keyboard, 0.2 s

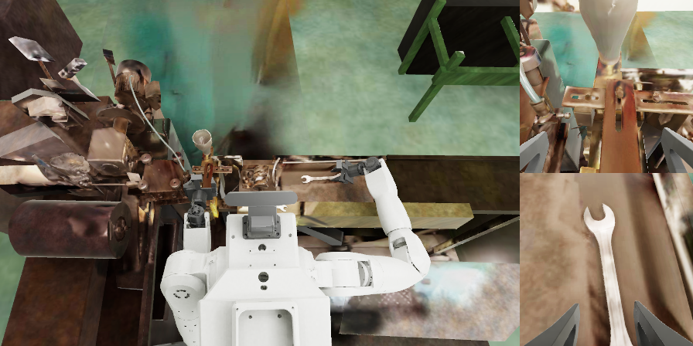R 359 1339 670, -71 69 11, 9 -7 99, 43. L -255 1205 579, -5 39 92, 100 0 5, 89. Camera 1397, 0 89 46, 100 0 0

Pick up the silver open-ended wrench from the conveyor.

R> d5 f4 w4 k1 q3
